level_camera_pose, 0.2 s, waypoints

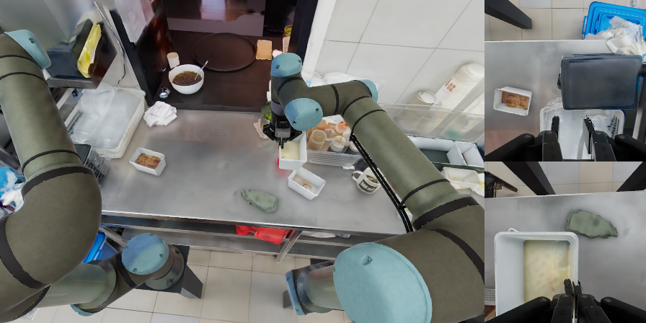R 152 673 519, 11 99 -2, -99 11 11, 3. L -609 551 499, 2 99 17, -100 0 9, 30. Camera 957, 2 84 55, 100 -2 0
R538668380511599498401511511003 L348638375502599517400500509030

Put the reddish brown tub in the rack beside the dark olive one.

R543668382511599498401511511000
